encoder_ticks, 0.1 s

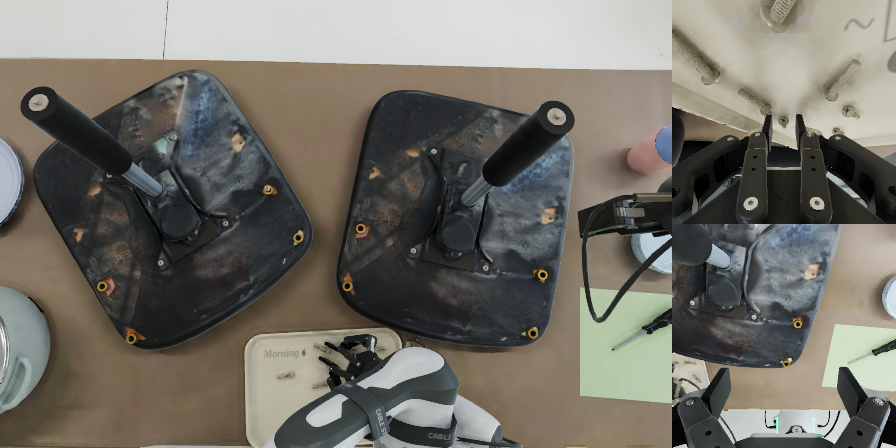R joints 1 -2 5 -93 0 89 6, 530 -345 344, -5 -2 -100, 2 -100 2, 88. L joints -38 33 -36 -104 46 89 23, 330 15 18, 27 66 -71, -92 39 1, 26. Camera 450 15 874, 15 -1 -99, 1 -100 1
2060,2027,2100,987,2043,3058,2111,88,1620,2420,1633,861,2568,3058,2314,26

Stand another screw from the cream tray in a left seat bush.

2060,2027,2100,987,2043,3058,2111,88,1620,2422,1633,860,2571,3059,2313,0
